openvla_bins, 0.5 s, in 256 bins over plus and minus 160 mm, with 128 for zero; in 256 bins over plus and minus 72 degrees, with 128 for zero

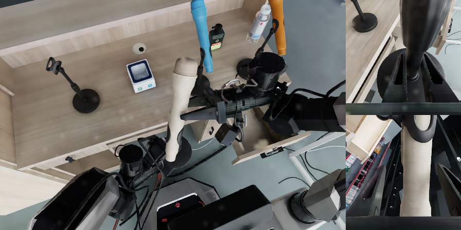R 22 -10 492, -98 21 -5, 12 38 -92, 63. L 10 96 692, 70 -41 58, 65 71 -28, 16. Camera 879, 0 -39 -92

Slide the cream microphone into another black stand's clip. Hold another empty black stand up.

170 120 132 127 129 128 153 114 118 140 127 126 125 0
